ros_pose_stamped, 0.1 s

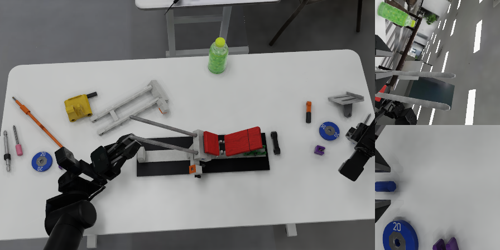R 496 -518 34, 27 -21 -94, 63 77 1, 37. L 490 152 151, 46 -82 33, -87 -35 35, 20. Camera 154 25 1107, 37 -2 -93, -6 -100 0
right_pose: {position: {x: 0.4960, y: -0.5176, z: 0.0345}, orientation: {x: 0.331, y: 0.927, z: -0.055, w: 0.165}}
right_gripper: {position: 0.0374}
left_pose: {position: {x: 0.4897, y: 0.1523, z: 0.1514}, orientation: {x: 0.545, y: -0.191, z: 0.613, w: 0.539}}
left_gripper: {position: 0.0204}

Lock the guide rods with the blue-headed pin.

right_pose: {position: {x: 0.4998, y: -0.5207, z: 0.0212}, orientation: {x: 0.332, y: 0.927, z: -0.058, w: 0.165}}
right_gripper: {position: 0.0379}
left_pose: {position: {x: 0.4899, y: 0.1525, z: 0.1512}, orientation: {x: 0.546, y: -0.191, z: 0.613, w: 0.539}}
left_gripper: {position: 0.0211}
